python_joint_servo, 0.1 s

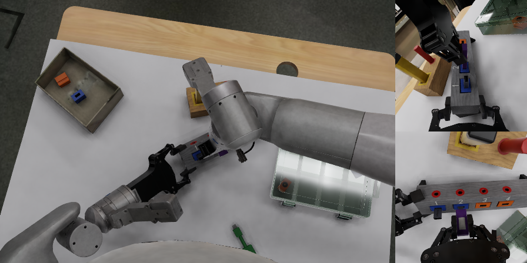R joints 70 19 -101 -93 139 42 -64, 328 7 84, 4 3 -100, 59 -80 0, 17. L joints 25 34 32 -97 21 -12 2, 296 76 42, 71 -60 -36, -69 -52 -50, 44. Camera 134 17 944, 24 4 -97, 18 -98 0
right.servo_j([1.214, 0.323, -1.765, -1.622, 2.426, 0.741, -1.119])
right.gripper.move(0.017)
left.servo_j([0.444, 0.595, 0.551, -1.699, 0.364, -0.213, 0.035])
left.gripper.move(0.044)

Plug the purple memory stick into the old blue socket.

right.servo_j([1.210, 0.320, -1.767, -1.614, 2.416, 0.743, -1.112])
right.gripper.move(0.000)
left.gripper.move(0.000)
